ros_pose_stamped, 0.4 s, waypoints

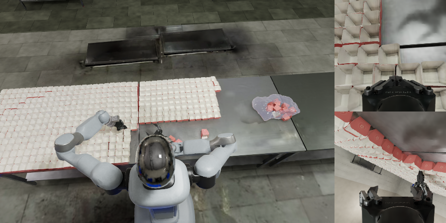R 460 71 145, 74 62 -24, -66 65 -36, 79. L 521 267 39, 13 -43 -89, -99 0 -14, 2. Camera -186 -28 1428, 52 -4 -85, -7 -100 0
right_pose: {position: {x: 0.4602, y: 0.0711, z: 0.1454}, orientation: {x: -0.404, y: 0.677, z: 0.097, w: 0.608}}
right_gripper: {position: 0.0792}
left_pose: {position: {x: 0.5209, y: 0.2674, z: 0.0391}, orientation: {x: 0.677, y: -0.699, z: 0.204, w: 0.106}}
left_gripper: {position: 0.0021}

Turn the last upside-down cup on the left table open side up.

right_pose: {position: {x: 0.4602, y: 0.0711, z: 0.1453}, orientation: {x: -0.404, y: 0.677, z: 0.098, w: 0.608}}
right_gripper: {position: 0.0803}
left_pose: {position: {x: 0.5212, y: 0.2680, z: 0.0418}, orientation: {x: 0.677, y: -0.700, z: 0.201, w: 0.103}}
left_gripper: {position: 0.0171}
